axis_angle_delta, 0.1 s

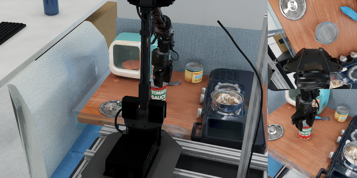R 260 20 119, 0 3 -100, 95 -32 -1, 33. Camera -763 -232 673, 83 28 -49, 32 -95 0

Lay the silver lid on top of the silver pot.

position: -1.0 6.9 -0.6; rotation: -0.16 -0.07 0.99 5.6; gripper: 3.2
